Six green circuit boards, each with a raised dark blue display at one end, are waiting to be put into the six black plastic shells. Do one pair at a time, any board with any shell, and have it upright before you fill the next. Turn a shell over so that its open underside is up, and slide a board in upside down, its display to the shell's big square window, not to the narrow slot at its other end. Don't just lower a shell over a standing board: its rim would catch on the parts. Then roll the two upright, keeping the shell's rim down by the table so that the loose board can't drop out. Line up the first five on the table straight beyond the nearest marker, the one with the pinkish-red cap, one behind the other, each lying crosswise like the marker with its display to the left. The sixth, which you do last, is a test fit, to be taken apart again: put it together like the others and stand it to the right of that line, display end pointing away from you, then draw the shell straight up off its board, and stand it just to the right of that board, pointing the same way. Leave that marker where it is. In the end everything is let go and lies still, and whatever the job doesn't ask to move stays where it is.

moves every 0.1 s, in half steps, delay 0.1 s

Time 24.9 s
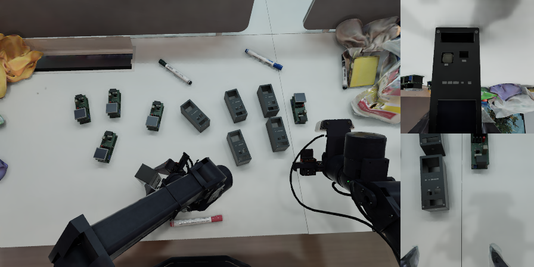C568 R574654296497582557600500506057 L470667282433564536454501411039

L567452469505536484490
L604458453507556476490
L631468446511566470490
L634476448513566469490
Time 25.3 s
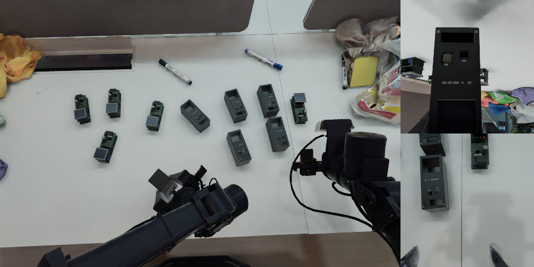C568 R574654296497582557600500506057 L486658273456570556430513429039

L634482450515562471490
L634482450515558471490
L604506465513542479490
L573526479511528484490
